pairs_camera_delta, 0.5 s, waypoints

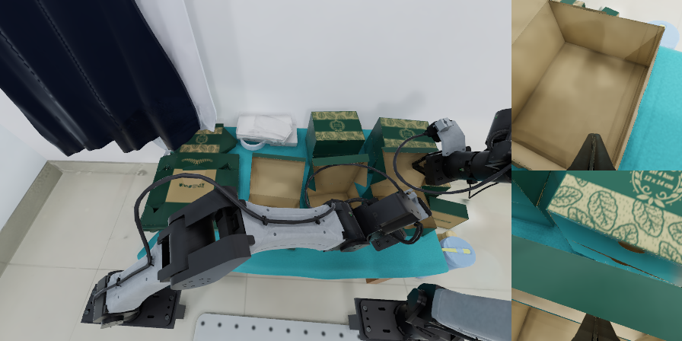R 402 -13 580, -17 -4 98, 96 -23 16, 0. L 327 123 575, 72 6 70, 37 81 -45, 0. Camera 623, -3 -55 -83

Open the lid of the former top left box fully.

R: position x=+6 y=-3 z=-8 rotation rx=+0.4 ry=+1.2 rz=+1.0 | L: position x=-3 y=+6 z=+4 rotation rx=-0.4 ry=-0.6 rz=+1.1 grip=+1
